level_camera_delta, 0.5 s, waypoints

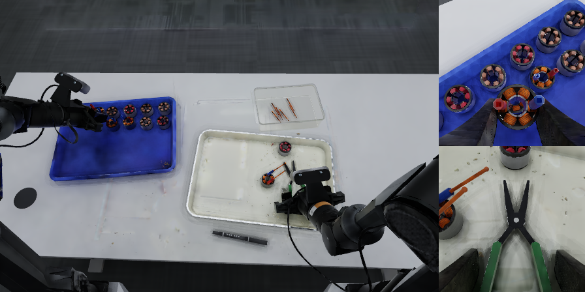R 181 701 257, -10 74 66, 99 -1 16, 67. L -353 624 453, 33 78 53, 85 0 -53, 34. Camera 718, -3 87 49, 100 3 0

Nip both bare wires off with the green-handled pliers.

R503460479504482503501 L464519509500486500467
